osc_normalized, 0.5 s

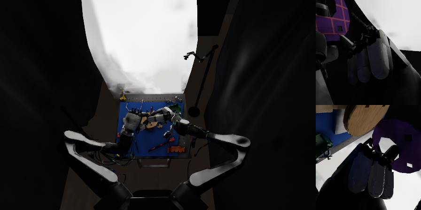R 410 15 187, 29 94 19, -77 12 62, 41, tips 46 107 67, 49 41 73, 27 75 4, 40 74 -11, 54 71 -26. L 398 34 200, 23 -94 -24, 62 -5 79, 20, tips 31 -98 70, 28 -53 73, 13 -73 13, 26 -76 -3, 41 -77 -15. Camera -139 -24 1206, 53 0 -85, 0 -100 0

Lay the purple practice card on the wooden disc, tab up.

[-0.001, -0.105, 0.026, 0.002, -0.002, -0.003, 0.04, 0.000, 0.000, 0.000, 0.000, 0.000, 0.000, 0.000, 0.000, 0.000, 0.000, 0.000, 0.000, 0.000, 0.000, 0.000, -0.004, -0.004, 0.002, -0.002, -0.001, -0.005, 1.00, 0.000, 0.000, 0.000, 0.000, 0.000, 0.000, 0.000, 0.000, 0.000, 0.000, 0.000, 0.000, 0.000, 0.000, 0.000]
